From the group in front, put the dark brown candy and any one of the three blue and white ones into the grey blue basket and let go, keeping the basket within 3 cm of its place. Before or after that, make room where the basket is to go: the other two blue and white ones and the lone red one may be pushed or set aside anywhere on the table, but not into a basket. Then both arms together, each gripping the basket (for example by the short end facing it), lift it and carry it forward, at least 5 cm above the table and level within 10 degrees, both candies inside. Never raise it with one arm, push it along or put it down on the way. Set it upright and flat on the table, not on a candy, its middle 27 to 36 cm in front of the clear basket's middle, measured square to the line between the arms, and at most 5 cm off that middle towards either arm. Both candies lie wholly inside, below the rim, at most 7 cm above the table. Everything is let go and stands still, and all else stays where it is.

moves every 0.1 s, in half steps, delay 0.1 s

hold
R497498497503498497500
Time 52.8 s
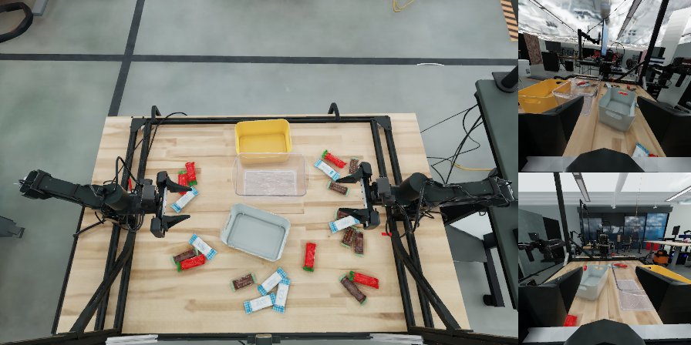C566 R552705322400493500500501600080 L448711319600504504505490401080

R494496492507496492500
R492490487508494488500
R489490482512492483500
R484488478512490481500
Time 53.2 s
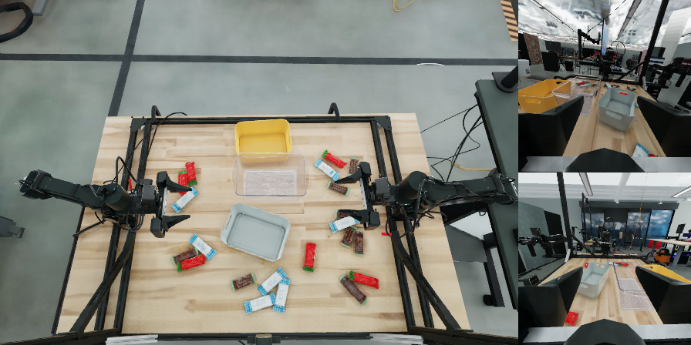C566 R551703320400499497497497600080 L448711319600504504505490401080

R479488472515488478500
R474486469518486476500
R469486465519484473500
R464490461522480471500
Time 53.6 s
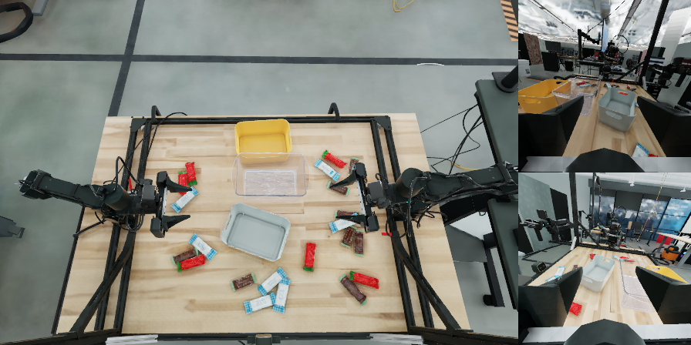C566 R547701315402516489487487598080 L448711319600504504505490401080

R459494456522478469500
R454500452522476469500
R452506447522474469500
R449512444525474468500
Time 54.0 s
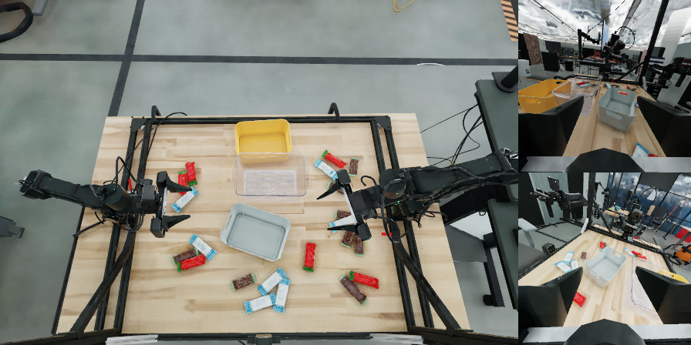C566 R538701306411540478467478592080 L448711319600504504505490401080

R447518437525472468500
R447526437522470469500
R447538435522470469500
R451544430522468469500
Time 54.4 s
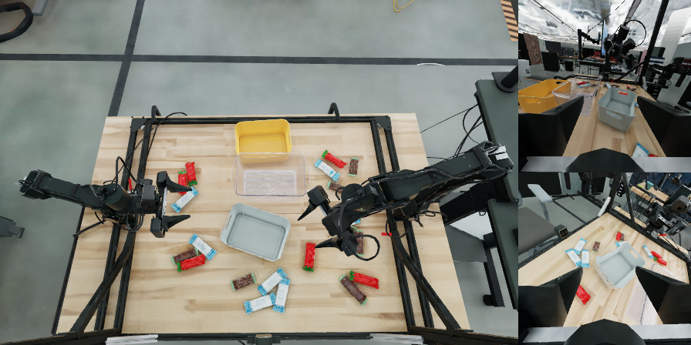C566 R527707292431565469441474577080 L448711319600504504505490401080

R455552429520468469500
R459560432520468471500
R464566434517468472500
R470568436517470474500
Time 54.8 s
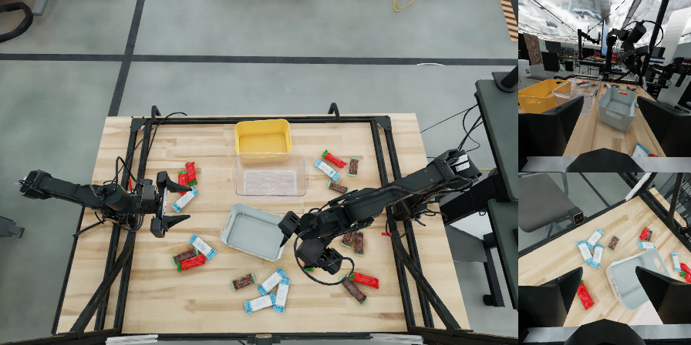C566 R519717280451580466423478561080 L448711319600504504505490401080

R478570438515472473500
R485570443514474477500
R488570450511476478500
R492566458510478480500
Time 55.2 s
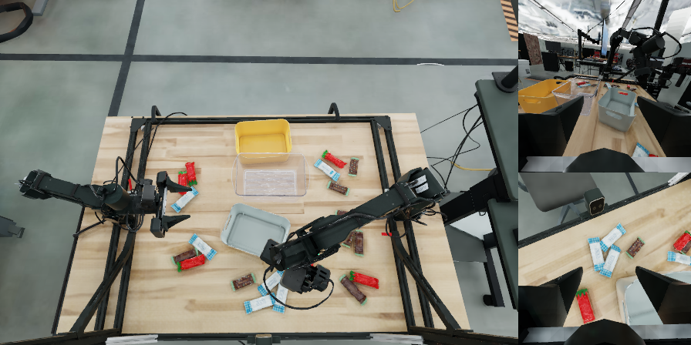C566 R516731268473590467410488543080 L448711319600504504505490401080

R498558461508480482500
R501550469507484485500
R502542473504488489500
R503532484503490490500
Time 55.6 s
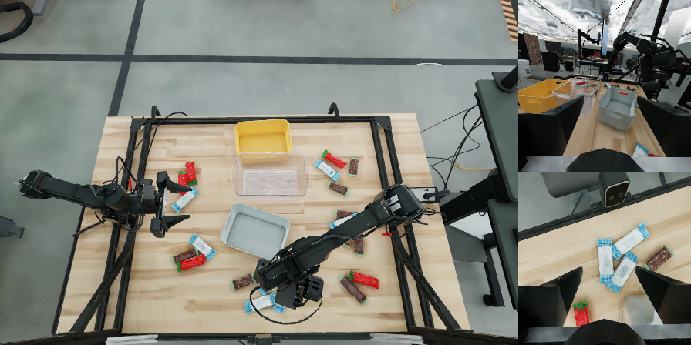C566 R515743261489595470405498530080 L448711319600504504505490401080

R503518490502494494500
R501506496
hold
hold
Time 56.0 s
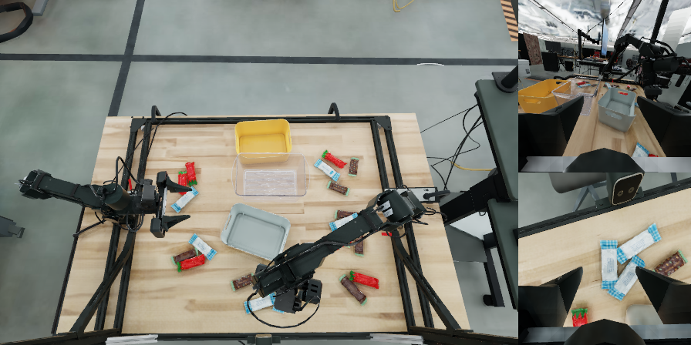C566 R516746260492595470404500527080 L448711319600504504505490401080

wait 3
R500502500500500500463
R500500500500500500463
R502500501500500500475
R500500500500500500493
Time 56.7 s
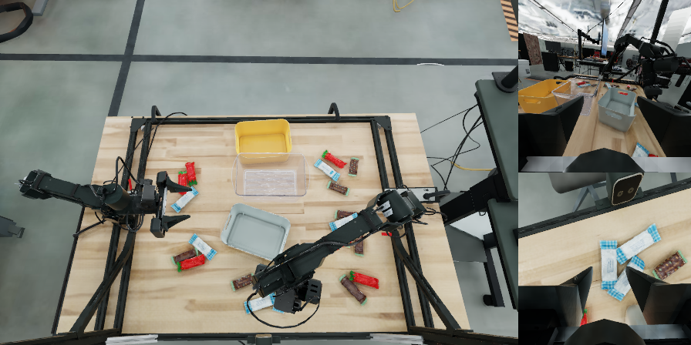C566 R516746259492595470404500527044 L448711319600504504505490401080

hold
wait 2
R496514499
R493528496500496500500
R496540499
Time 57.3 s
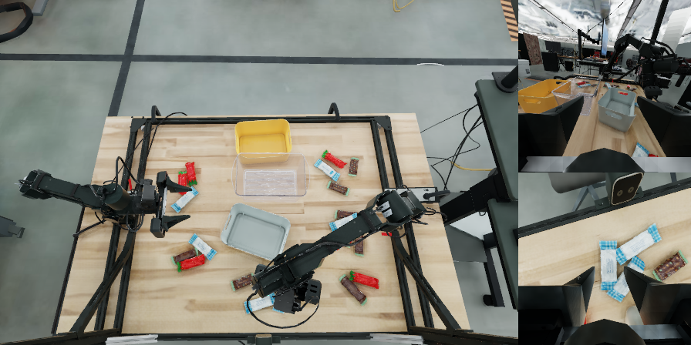C566 R515747259492595470404500527043 L448711319600504504505490401080

R500544500
R500532500
R498520499
R519510493500500500481
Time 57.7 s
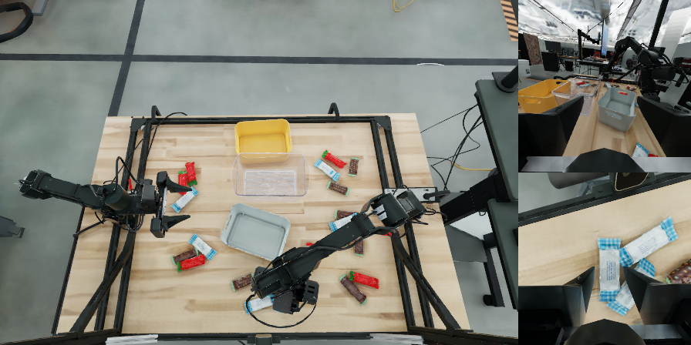C566 R515754259493595470403500525043 L448711319600504504505490401080

R541506490500500500481
R552502487500500500488
R550500487
R548500488
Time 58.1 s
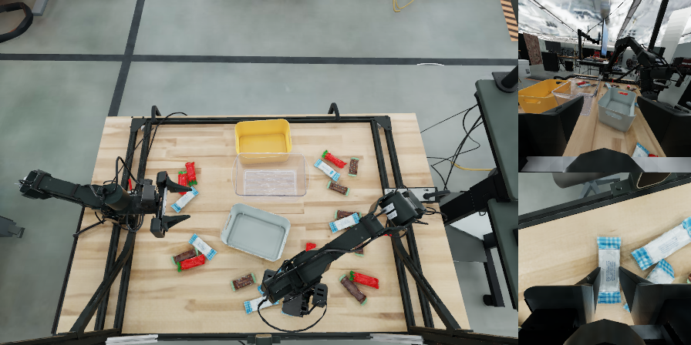C566 R523755257493595470403500525026 L448711319600504504505490401080

R550502488
R550502488
R548500486
R534500492501502498514
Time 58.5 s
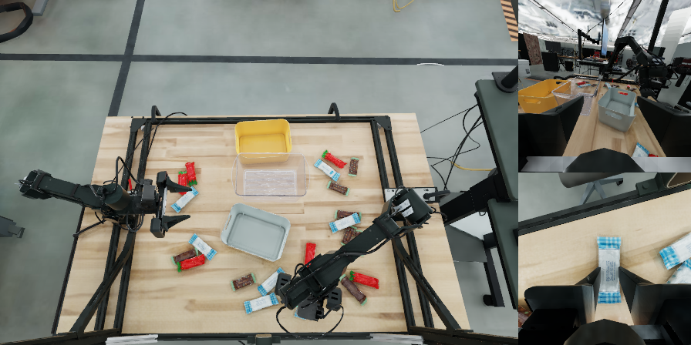C566 R534755254492595470403500525025 L448711319600504504505490401080

R522500497501500498514
R509490499500500500510
R504480501
R484462510504504499506
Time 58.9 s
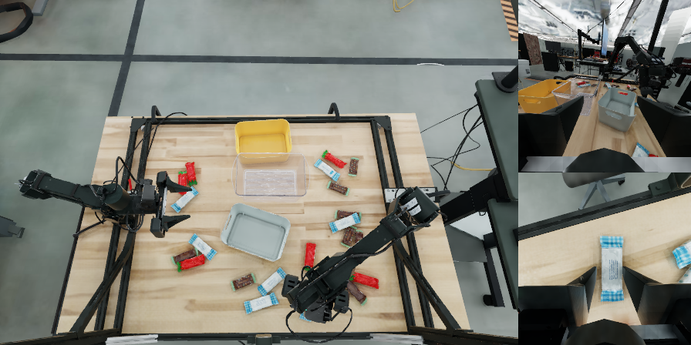C566 R536754254493595470403501525039 L448711319600504504505490401080

R469450518509506499505
R449444528514512496500
R440448538519516493500
R433446540521516492500
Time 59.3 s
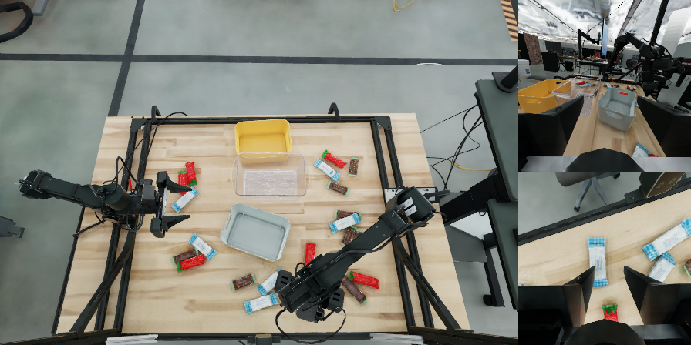C566 R527743258494598479405501532043 L448711319600504504505490401080

R433448540521516492500
R461468523512510495500
R487490508504504499500
hold
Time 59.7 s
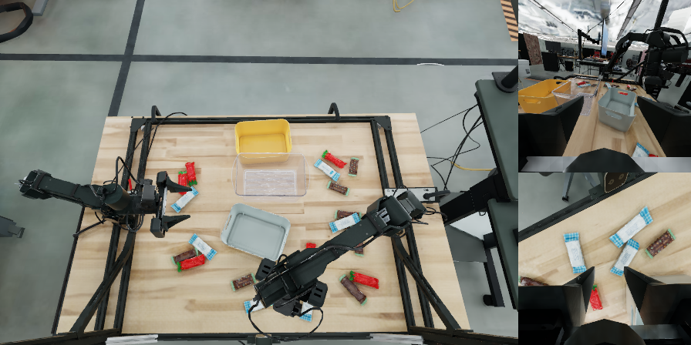C566 R519737263496599489408500539043 L448711319600504504505490401080

hold
hold
hold
R475518511
R436552530502502501500
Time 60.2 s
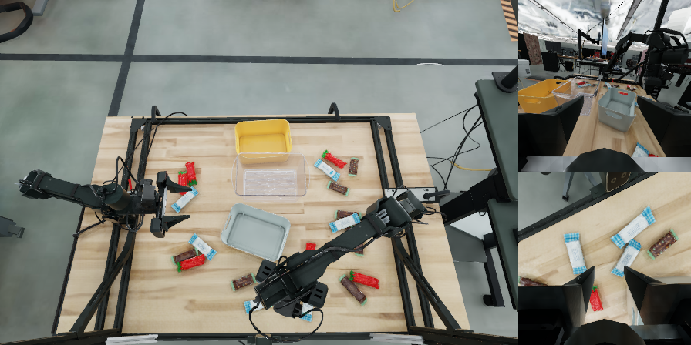C566 R518737263496599489408500539044 L448711319600504504505490401080

R424562541
R459538525
R491508503
R501500496
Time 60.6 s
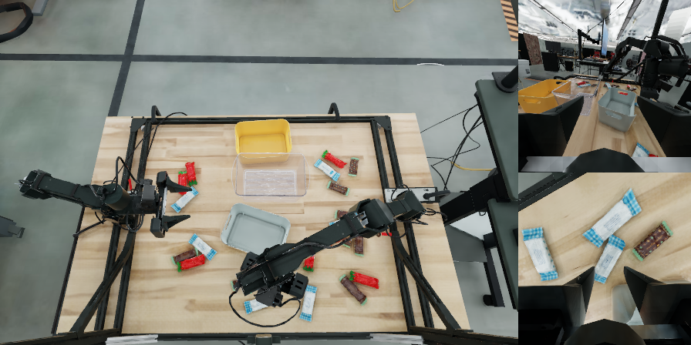C566 R508746269496599491408500540044 L448711319600504504505490401080

hold
hold
hold
hold
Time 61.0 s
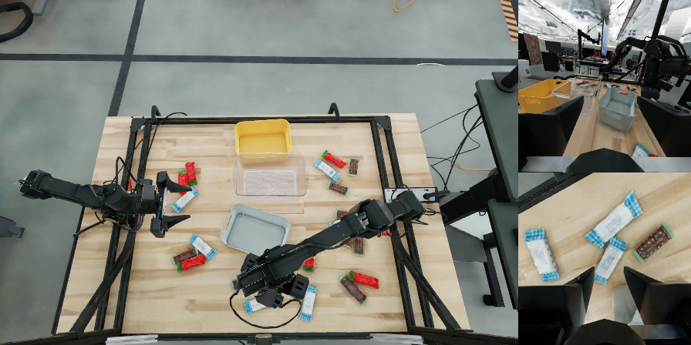C566 R508746269496599490408500539044 L448711319600504504505490401080

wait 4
R498518499500500500508
R497534501500500500508
R500546500501500498505
R500548500
R500534500
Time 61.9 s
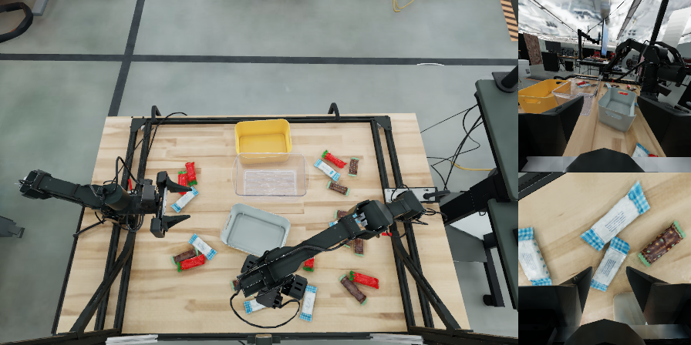C566 R508753268496599490408500539051 L448711319600504504505490401080

R502522501
R502510501500500500460
R500502500500500500460
R500500500500500500470
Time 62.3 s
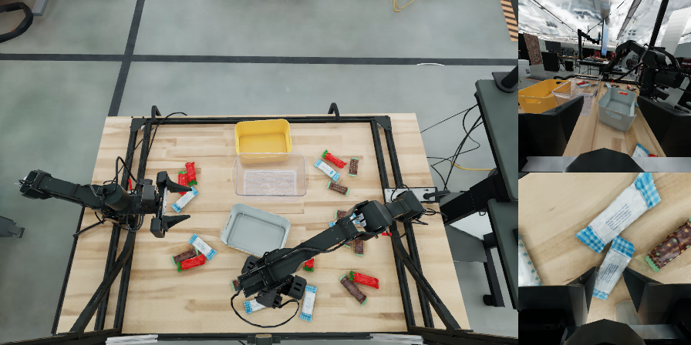C566 R508756268495599490408500539029 L448711319600504504505490401080

R500502500500500500481
R502502501501500498481
R502502501501500498481
R505458497499510502490
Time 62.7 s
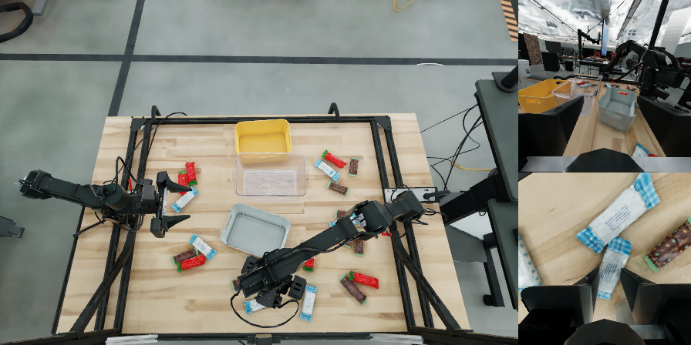C566 R508756268496599490408500539029 L448711319600504504505490401080

R507414492498518506490
R503392497497530510490
R500394506497536510490
R482416538497538510490
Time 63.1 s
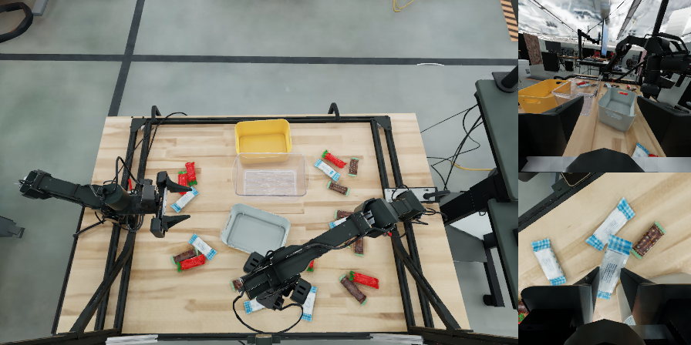C566 R508741267490599490415497552029 L448711319600504504505490401080

R469436564497538510490
R462464574497534510490
R466480569498530508490
R471490558498526506490
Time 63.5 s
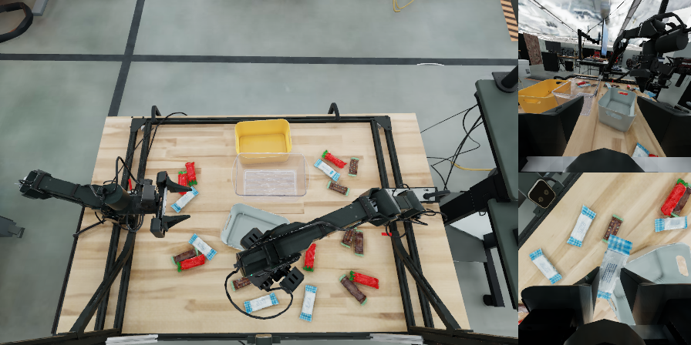C566 R502730279481598493431492572028 L448711319600504504505490401080

R471492560498526506490
R470494562499524508490
R471498558500522506490
R483496534499514504490
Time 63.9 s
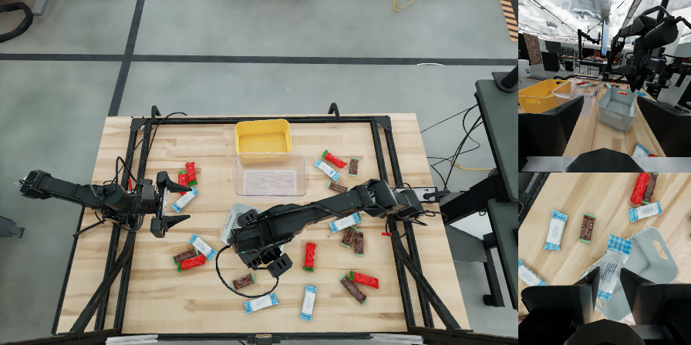C566 R496728291476597496445490583028 L448711319600504504505490401080

R488498525499512504490
R485498527499512504490
R485498529499512502490
R488498524499510502490
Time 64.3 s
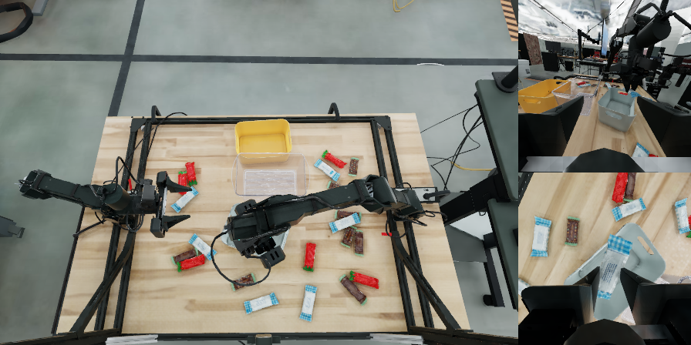C566 R492727298472596497454489588028 L448711319600504504505490401080

R492500518499508502490
R493502515499506502490
R494498511
R496500511500504500490
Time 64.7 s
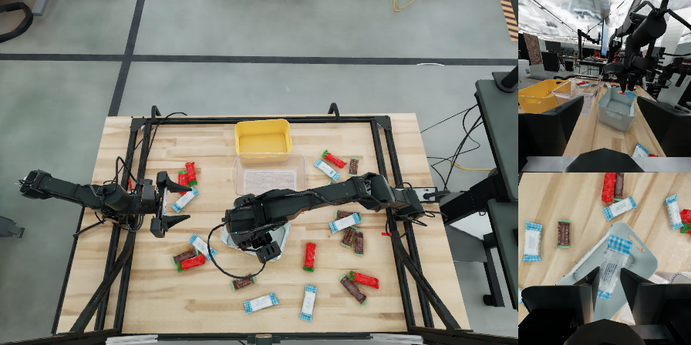C566 R491728300471596498458489590028 L448711319600504504505490401080

R495498509
R495500509500504500490
R495500509499506502490
R498500508
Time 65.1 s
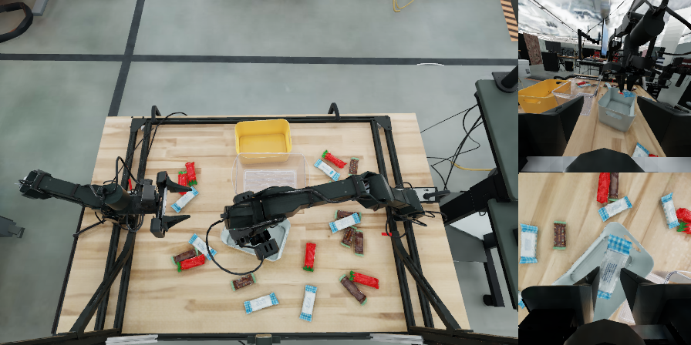C566 R490727302471596499460489591028 L448711319600504504505490401080

hold
hold
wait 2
R498512499
R494544500
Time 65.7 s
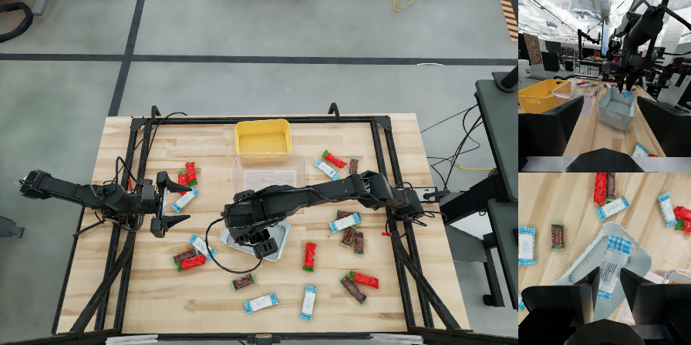C566 R489728303470595499462489592028 L448711319600504504505490401080

R494580498
R497600501
R504596501
R506566502
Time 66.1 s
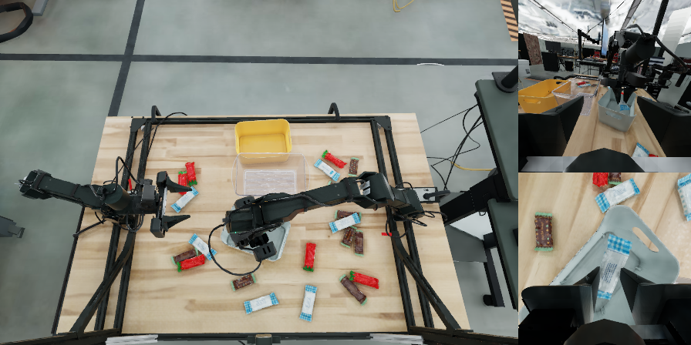C566 R489745303470595499462489592028 L448711319600504504505490401080

R504530501
R500506500
hold
hold
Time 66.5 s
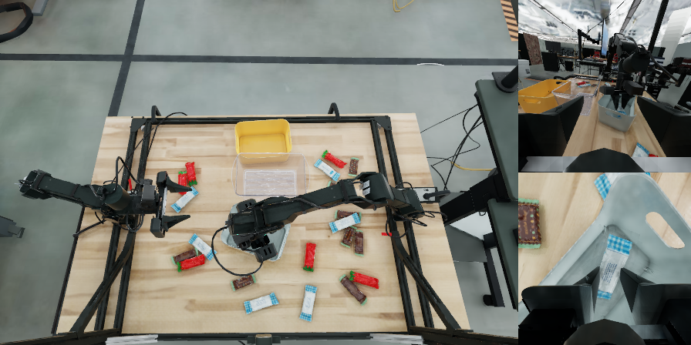C566 R490748303470595499462489592028 L448711319600504504505490401080

hold
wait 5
R500500500500500500518
R501500498500500500518
R500500500500500500514
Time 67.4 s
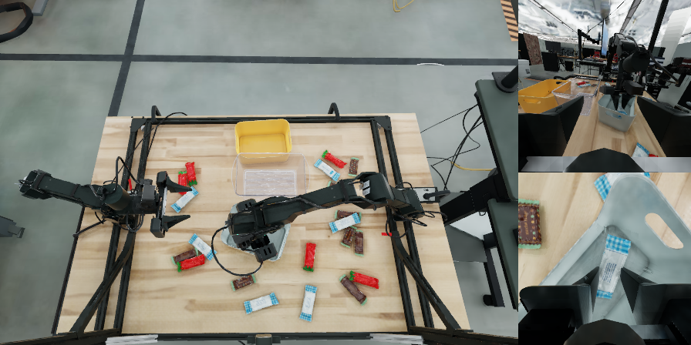C566 R490748303470595499462489592036 L448711319600504504505490401080

hold
hold
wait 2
R500460487
R500422473
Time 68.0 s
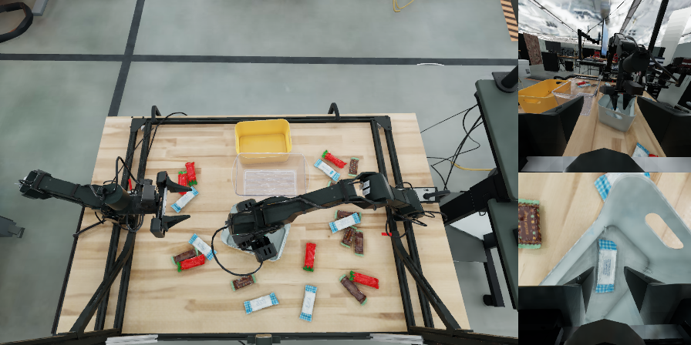C566 R489748303470595499462488592044 L448711319600504504505490401080

R495412442493506508500
R494428420489512515500
R494464446492510512500
R497488482496504505500
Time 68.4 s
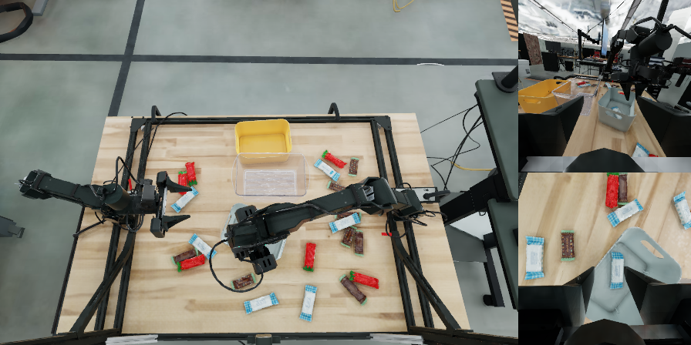C566 R488732290463593497467491594044 L448711319600504504505490401080

R501500504
hold
hold
hold
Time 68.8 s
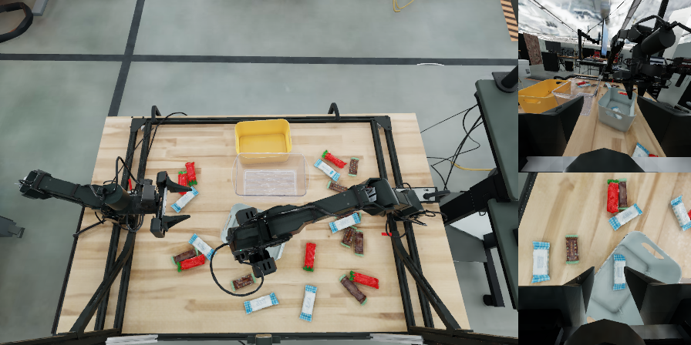C566 R488733291463593497468490594044 L448711319600504504505490401080

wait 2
R493516470
R481548408497500501500
R480576357497502503500
R490570371
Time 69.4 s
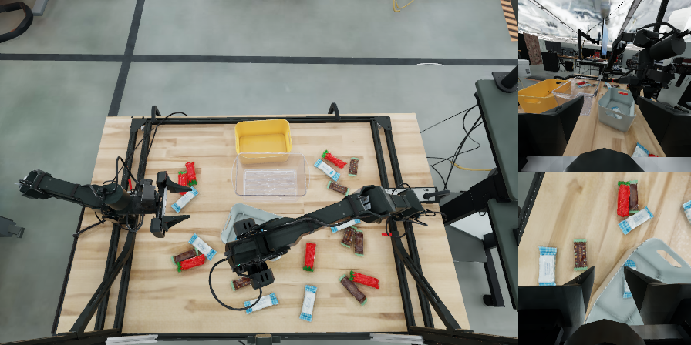C566 R486741275463593496467491594044 L448711319600504504505490401080

R496534440
R499508491
R498498506
hold
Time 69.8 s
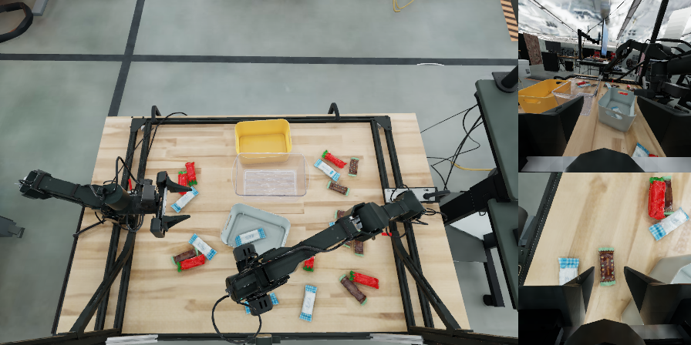C566 R486746268462592497469490595044 L448711319600504504505490401080

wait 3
R494516500
R490534499499498502500
R492544498
R496548499
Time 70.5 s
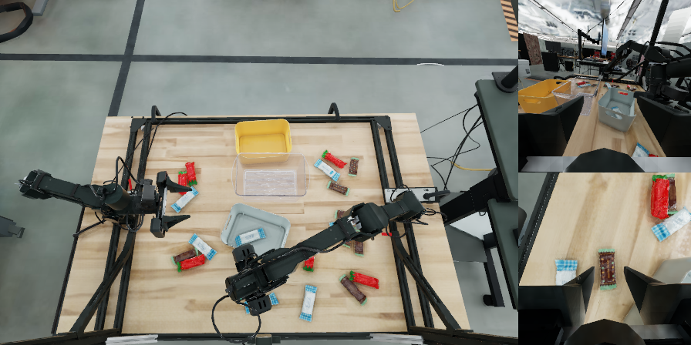C566 R485750268461592496468490594044 L448711319600504504505490401080

R500536500
R500524500
R501510498500500500465
R503504499501500498465
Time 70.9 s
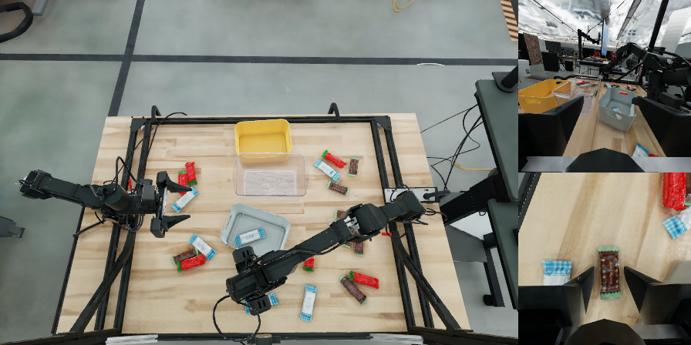C566 R484756268461592496468490594033 L448711319600504504505490401080

R500502500501500498476
R499500497500500500488
R500502500500500500488
R503502499500500500488
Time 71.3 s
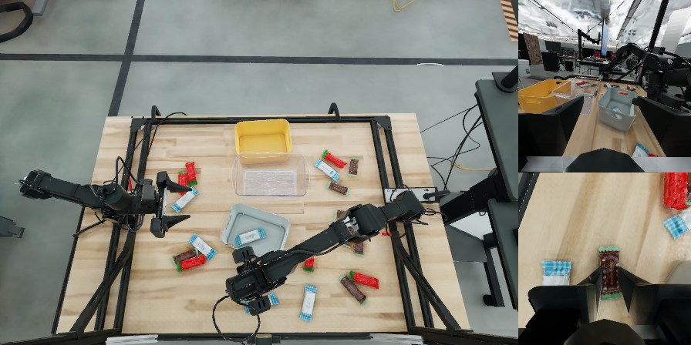C566 R484756268462592497468490594022 L448711319600504504505490401080

R505462510497506497490
R510422520495514494490
R514410548494522494490
R519424571494528492490
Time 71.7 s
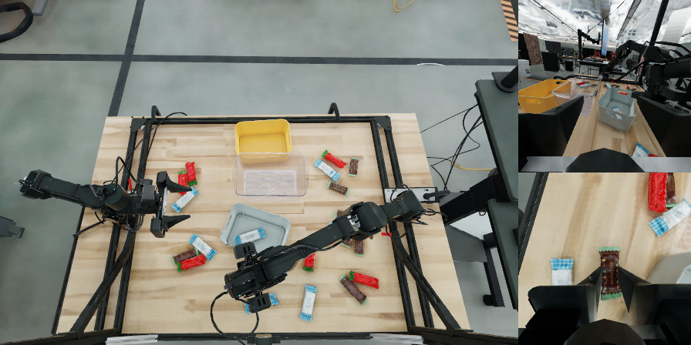C566 R486746271464593497473492596022 L448711319600504504505490401080

R522442584493530489490
R523444587493530489490
R524444589493530489490
R524444589493530489490
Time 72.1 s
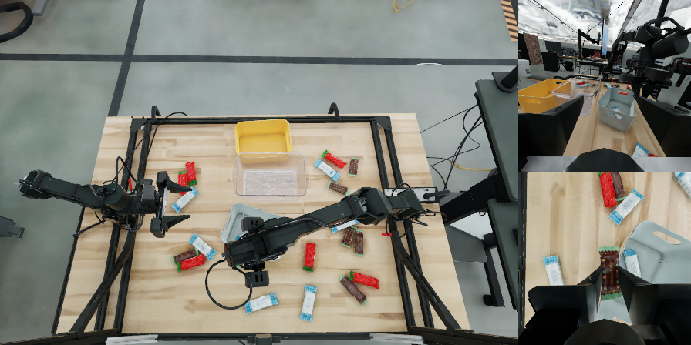C566 R490732289470595501496498600022 L448711319600504504505490401080

R515466551495518494490
R505488516499506497490
R502502494
hold
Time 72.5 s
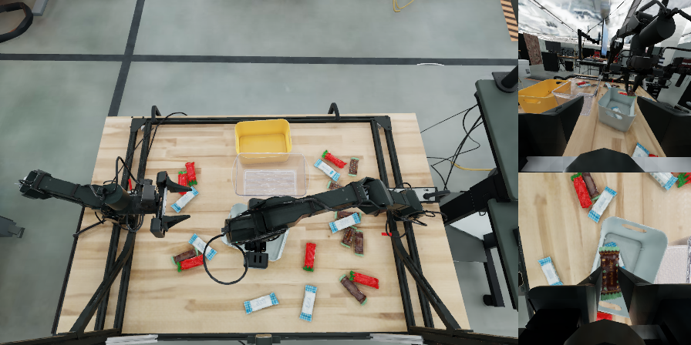C566 R492727296473596502505500600022 L448711319600504504505490401080

hold
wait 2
R497510501
R496534507
R496564513
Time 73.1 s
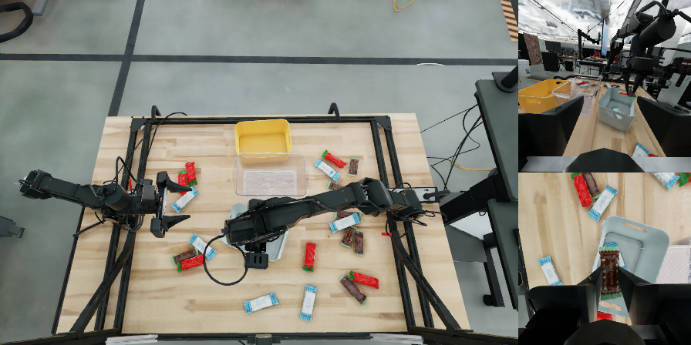C566 R491730296473596502505500600022 L448711319600504504505490401080

R498586518
R504590520
R510578520
R510548514
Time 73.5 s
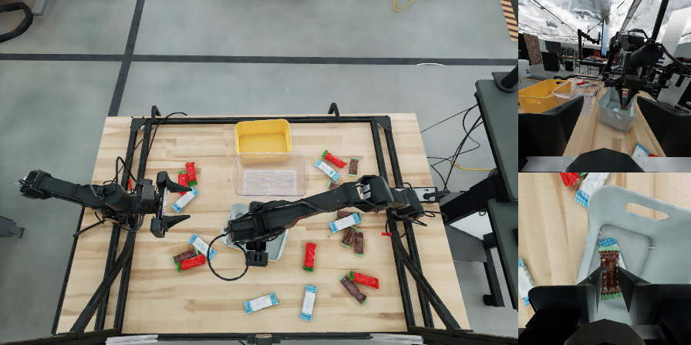C566 R492747300473596502505500600022 L448711319600504504505490401080

R505518506
hold
hold
hold
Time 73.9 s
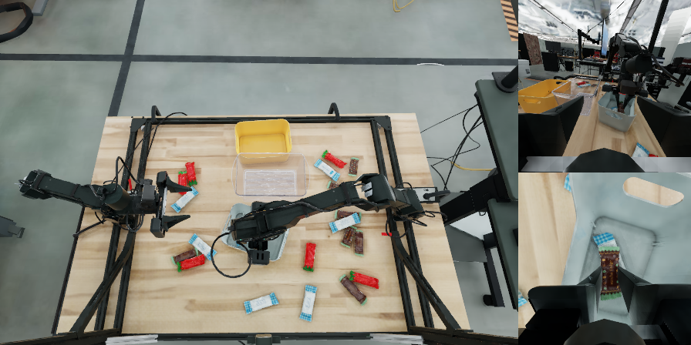C566 R493749301473596502505500600022 L448711319600504504505490401080

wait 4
R500500500500500500524
R500502500500500500524
R501500498500500500518
R500500500
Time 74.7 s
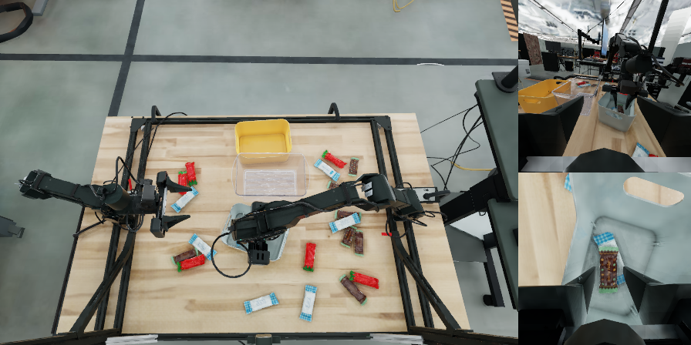C566 R493749301473596502505500600043 L448711319600504504505490401080

hold
hold
hold
R499486502499500502489 L503502499497498503460
R502476501500500500489 L507504498494496506460
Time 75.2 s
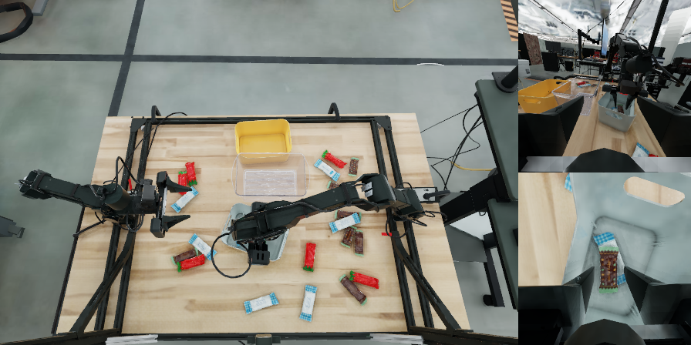C566 R493749301473596502505500600042 L448711319600505504505490401074

R502468501500500500493 L506502500493494508467
R500468500 L506504500493494508486
R502468501 L507504498493494508495
R503468499 L509504499493494510500
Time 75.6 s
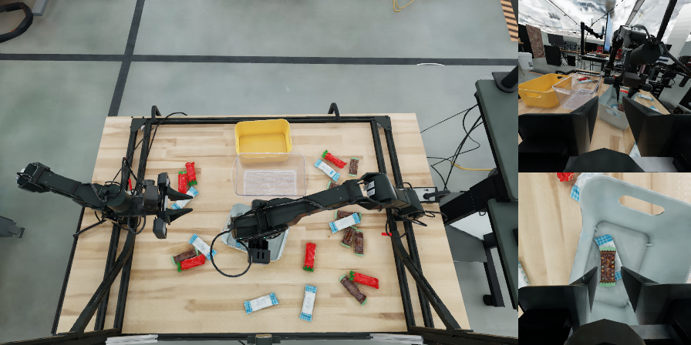C566 R493742301473596502505500600034 L449712319599511508510486401034

R503482499 L504502499494496505500
R504482499502496501500 L506504500491494508500
R509478499503490499500 L511510497489492513500
R511472499503486499500 L513508498486490517500
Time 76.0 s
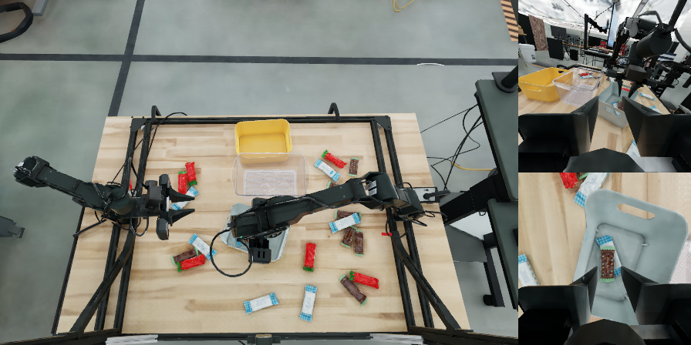C566 R494739301473596502504499600034 L451713318598517511514482403034

R506480500503490499500 L509506499490494512500
R509486499504484499500 L511508497487490515500
R511486497507476498500 L516514495481486521500
R516488497509470497500 L520514496477484526500
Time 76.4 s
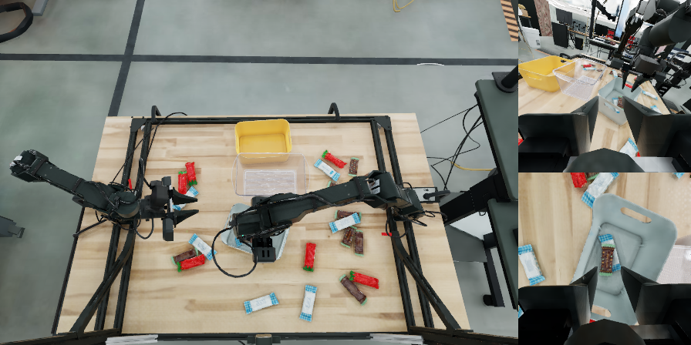C566 R496735301474597501490496599034 L453715318594531516524474407034

R518488495509468497500 L520514496477484526500
R520494496509470497500 L520516496479484527500
R520496496509470497500 L520516496479484527500
R520496496509470497500 L518516495479484527500
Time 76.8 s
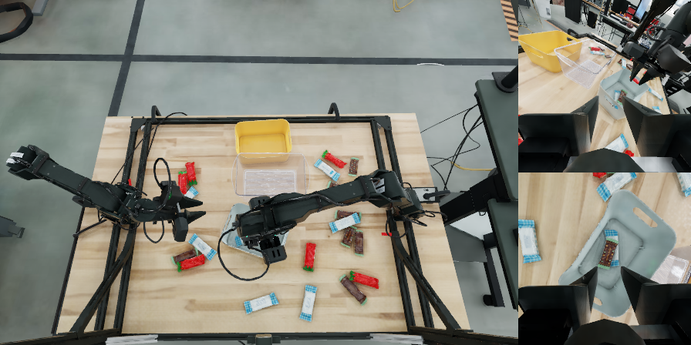C566 R500733300476597501469491595034 L457719317583551520541467415034

R520496496509470497500 L519514493477484526500
R520496496509470497500 L519514493478484524500
R520500496509468497500 L520514496478484524500
R522500497509468497500 L518516495479484527500
